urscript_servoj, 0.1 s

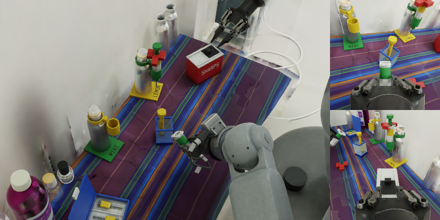R joints -1 11 -59 82 56 10 -48, 470 -323 118, 36 73 -58, 90 -44 1, 30. L joints 55 -48 12 -129 -78 40 -56, 395 67 99, 60 -28 -75, -29 -95 12, 25. Camera 141 676 1068, 29 -55 -78, -89 -46 0
servoj([-0.0148, 0.1892, -1.0271, 1.4331, 0.9736, 0.1696, -0.8398]) # right
rq_move(177) # right
servoj([0.9555, -0.8371, 0.2133, -2.2570, -1.3548, 0.7031, -0.9709]) # left
rq_move(189) # left

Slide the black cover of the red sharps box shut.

rq_move(176) # right
servoj([0.7040, -0.8070, 0.3649, -2.1998, -1.6961, 0.7277, -1.1696]) # left
rq_move(255) # left
